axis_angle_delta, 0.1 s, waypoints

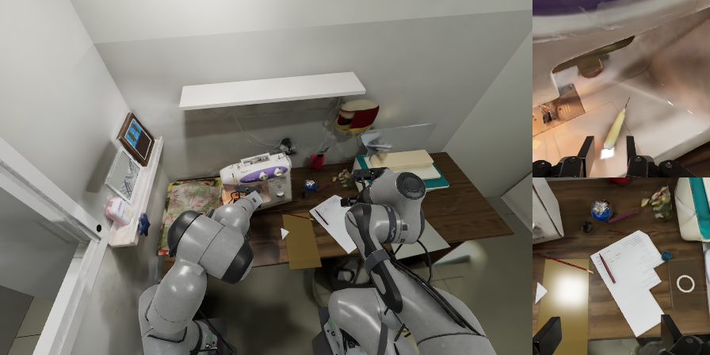R 345 -360 386, 45 -1 -90, -1 -100 1, 88. L 580 56 120, 68 -9 -73, -22 -97 -9, 32. Camera -127 -2 1159, 63 -3 -77, -8 -100 -3

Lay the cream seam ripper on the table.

left position: 1.8 -0.6 0.4; rotation: 0.05 -0.15 -0.99 3.9; gripper: 3.2
